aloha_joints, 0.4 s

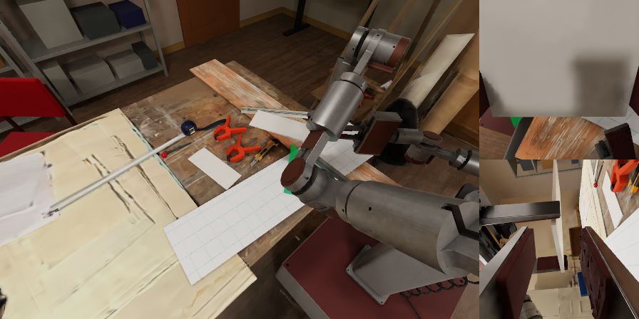R joints 85 -95 -105 -88 94 32 -5, 412 -12 179, 69 72 2, -7 10 -99, 26. L joints -134 -102 152 -91 -37 118 -102, 446 68 190, 0 0 -100, 43 -90 0, 81. Camera 222 595 725, 46 -39 -79, -64 -76 0
[-2.336, -1.787, 2.659, -1.582, -0.654, 2.054, -1.787, 0.97, 1.486, -1.665, -1.824, -1.542, 1.644, 0.561, -0.087, 0.31]

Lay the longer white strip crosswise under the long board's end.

[-2.336, -1.787, 2.659, -1.582, -0.654, 2.054, -1.787, 0.78, 1.521, -1.683, -1.877, -1.538, 1.588, 0.539, -0.036, 0.31]
